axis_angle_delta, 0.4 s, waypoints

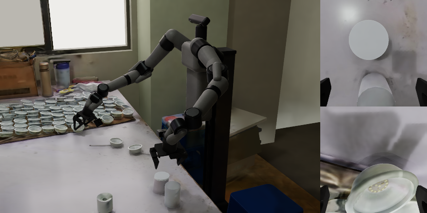R 605 -248 36, 42 -24 -88, 66 74 11, 90. L 375 518 144, -3 -30 -95, -100 6 1, 89. Camera 845 1693 849, -33 -88 -34, -94 35 0

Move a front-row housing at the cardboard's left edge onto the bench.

right position: 1.2 0.6 -0.4; rotation: 0.37 -0.56 0.74 1.8; gripper: 9.0
left position: 0.0 0.0 0.0; rotation: 0.34 0.94 0.03 0.1
